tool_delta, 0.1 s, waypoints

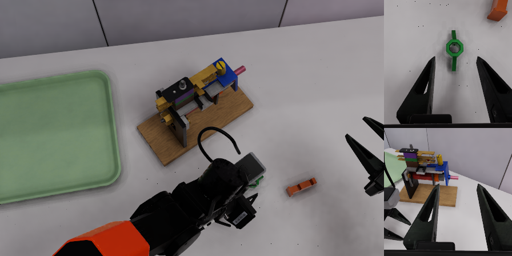R 260 657 244, -68 0 74, 74 0 68, 40. L 101 871 208, 57 70 42, 60 -1 -80, 43. Camera 912, 0 93 36, 100 0 0

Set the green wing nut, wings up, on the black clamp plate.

R500500500500500501501 L500497513501500501499
